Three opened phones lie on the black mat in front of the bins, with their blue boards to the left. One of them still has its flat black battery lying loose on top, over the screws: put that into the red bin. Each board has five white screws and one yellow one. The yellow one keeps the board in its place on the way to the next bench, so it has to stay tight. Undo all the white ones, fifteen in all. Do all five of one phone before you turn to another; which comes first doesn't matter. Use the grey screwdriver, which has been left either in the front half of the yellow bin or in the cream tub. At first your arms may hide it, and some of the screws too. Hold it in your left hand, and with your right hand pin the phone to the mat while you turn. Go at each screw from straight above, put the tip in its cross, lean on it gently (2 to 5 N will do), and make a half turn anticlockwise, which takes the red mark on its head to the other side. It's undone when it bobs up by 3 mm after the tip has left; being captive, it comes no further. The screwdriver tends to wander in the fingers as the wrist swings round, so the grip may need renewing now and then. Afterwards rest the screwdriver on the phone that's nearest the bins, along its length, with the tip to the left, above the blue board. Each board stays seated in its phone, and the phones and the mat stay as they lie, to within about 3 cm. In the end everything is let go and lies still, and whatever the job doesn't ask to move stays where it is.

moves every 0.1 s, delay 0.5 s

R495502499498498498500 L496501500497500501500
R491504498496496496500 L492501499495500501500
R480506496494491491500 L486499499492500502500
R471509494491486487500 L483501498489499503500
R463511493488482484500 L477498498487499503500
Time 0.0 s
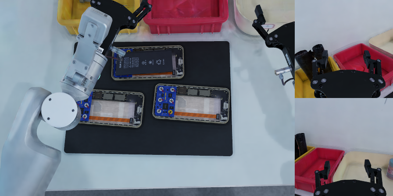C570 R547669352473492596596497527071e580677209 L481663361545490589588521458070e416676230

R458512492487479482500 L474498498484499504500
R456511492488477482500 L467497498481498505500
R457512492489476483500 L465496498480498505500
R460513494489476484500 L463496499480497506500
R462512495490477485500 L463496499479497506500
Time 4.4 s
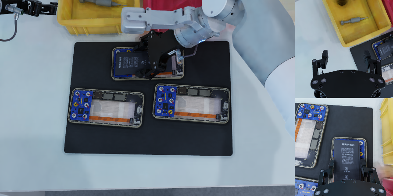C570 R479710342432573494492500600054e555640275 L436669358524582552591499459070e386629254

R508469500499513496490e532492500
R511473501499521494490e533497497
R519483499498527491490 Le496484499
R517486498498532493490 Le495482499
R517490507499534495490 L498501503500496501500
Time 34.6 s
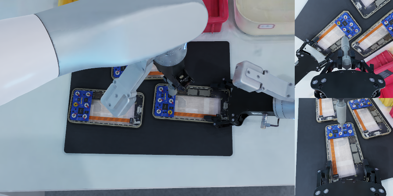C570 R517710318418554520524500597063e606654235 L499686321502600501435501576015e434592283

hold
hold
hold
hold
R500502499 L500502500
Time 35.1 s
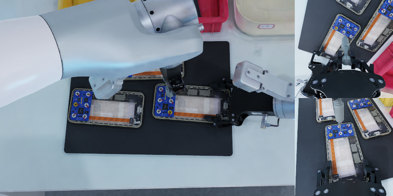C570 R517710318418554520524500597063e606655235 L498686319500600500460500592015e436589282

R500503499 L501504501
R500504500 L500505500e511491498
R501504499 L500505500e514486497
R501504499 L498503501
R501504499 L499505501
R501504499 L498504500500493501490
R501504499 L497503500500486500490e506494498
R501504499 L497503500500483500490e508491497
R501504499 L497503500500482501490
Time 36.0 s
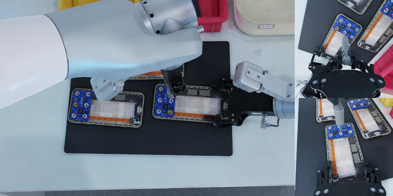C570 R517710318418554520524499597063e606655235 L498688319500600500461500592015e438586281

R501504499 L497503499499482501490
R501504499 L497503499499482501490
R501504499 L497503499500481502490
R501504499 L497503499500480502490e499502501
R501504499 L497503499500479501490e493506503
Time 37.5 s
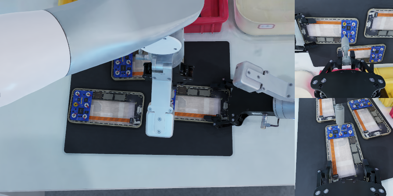C570 R517710318418554520524499597063e606655235 L497688320500600500400500495015e440582280

R501504499 L500503496499460500490
R501504499 L500503497499463500490
R501504499 L501503497499466500490
R501504499 L501503497500470499490e491517504
R501504499 L501503497500473499490e489519504
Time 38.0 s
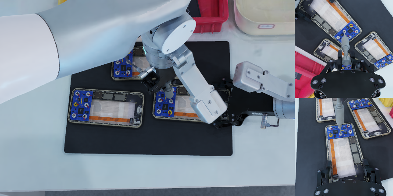C570 R517710318418554520524499597063e606655235 L496688320500600501428501430015e436585281

R501504499 L501503498499475499490
R501504499 L502503498499477500490
R501504499 L502503499500479500490
R501504499 L502503499500480499490
R501504499 L502503499500481499490e508486498
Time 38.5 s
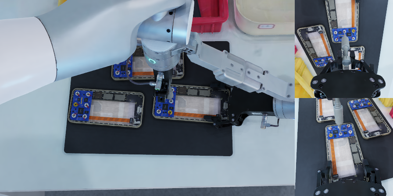C570 R517710318418554520524499597063e606655235 L495688319500600501486501401015e433590282

R501504499 L499503499500482501490
R501504499 L499503500500484501490
R501504499 L500503500499486501490
R501502499 L500494500500493501490e510483496
R501500499 L500486500e509476494
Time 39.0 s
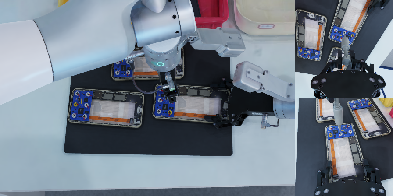C570 R517710318418554520524499597063e606655235 L496688319501600500532500405015e431595283

L498488502500520500490
L497496503500540500490
L496500501499552500490e511480493
L491500501499559503490e511481493
L485499503499558505490e505490496
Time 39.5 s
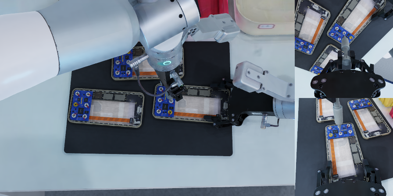C570 R517710318418554520524499597063e606655235 L496687318500600500550500413015e435589282

L487500505499552503490
L493500508500546501490
L494500509500544501490
L495500508500544500490e490512504
L495500507500544500490e488515505
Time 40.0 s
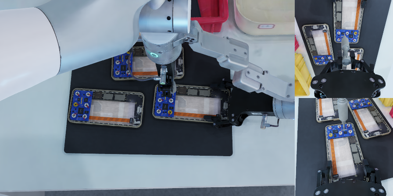C570 R517710318418554520524499597063e606654235 L496685321502600501481501402015e438582279

L499501504498544499490
L500500504499544500490
L500501504500544500490
L502502501500544500490e493517505
L503503499499544500490e489525506
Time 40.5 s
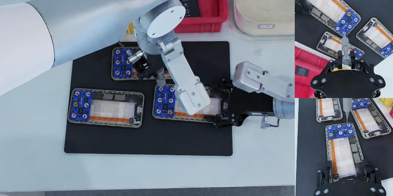C570 R517710318418554520524499597063e606654235 L492685325500600501411500455015e437583280

L506504498498544498490
L506503497498544498490
L504503496498547499490
L496500496499537502490e513481497
L492500493498527504490e509486497
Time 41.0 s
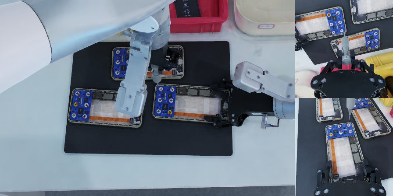C570 R517710318418554520524500597063e606654235 L491685327498600501408498538015e434588281

L492500493498517504490e507491498
L496500496499506502490
hold
hold
hold
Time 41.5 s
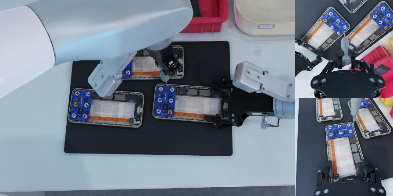C570 R517710318418554520524500597063e606654235 L494687328503600501441500581015e434591282

hold
R500501500 L500502500
R500502500 L500504500
R500503500 L500505499e510491498
R500504501 L500505499e513488498
R500504501 L497503501
R500504500 L497505500
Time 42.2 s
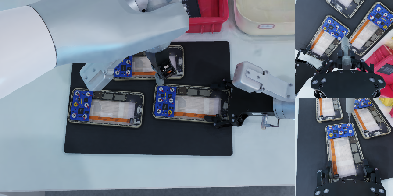C570 R517710318418554520524500597063e606654235 L493687327500600500449500586015e436588282

R500504500 L498504499500493501490
R500504500 L497503499500487501490
R500504500 L497503499499484500490
R500504500 L497503499499482500490e506494498
R500504500 L497503499500481501490e508493498
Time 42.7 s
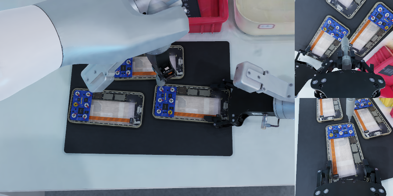C570 R517710318418554520523499597063e606655235 L493688326500600500449500586015e438586281

R500504500 L498503499500481501490
R500504500 L498503499499481501490
R500504500 L497503499499481501490
R500504500 L497503498500479501490e496503501
R500504500 L498503498500477501490e490507502
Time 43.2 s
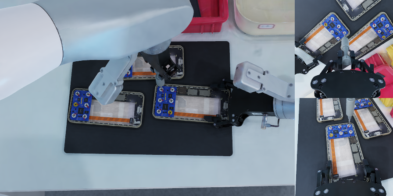C570 R517710318418554520523499597063e606655235 L492688326501600500425500566015e439584281

R500504500 L498503498499474500490
R500504500 L498503498499472500490
R500504500 L498503498500470500490e489508502
R500504500 L498503498500467501490e483514504
R500504500 L498503498499462500490
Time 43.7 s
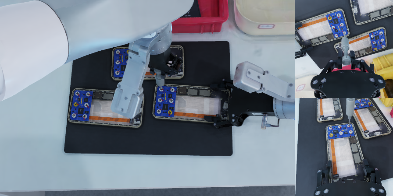C570 R517710318418554520523499597063e606655235 L492688327500600500407500536015e442582280

R500504500 L498503498499459500490
R500504500 L498503498499458500490e490511502
R500504500 L498503498499458500490e488513503
R500504500 L498503498499458499490
R500504500 L498503498500459500490
